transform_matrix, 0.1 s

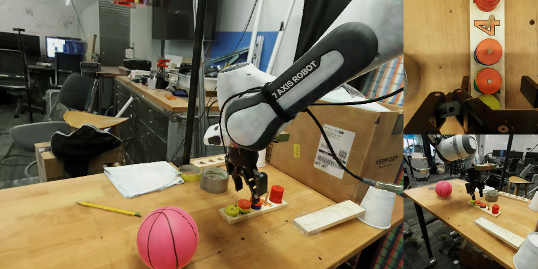R 567 -32 62, -1 -31 -95, -100 2 0, 62. Camera 143 413 406, 80 -52 -30, -52 -85 10
matrix: -0.017 -1.000 -0.009 0.567 -0.952 0.019 -0.306 -0.032 0.306 0.004 -0.952 0.062; gripper: 0.062

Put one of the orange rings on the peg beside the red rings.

matrix: -0.011 -1.000 -0.007 0.570 -0.952 0.013 -0.306 -0.034 0.306 0.004 -0.952 0.052; gripper: 0.063
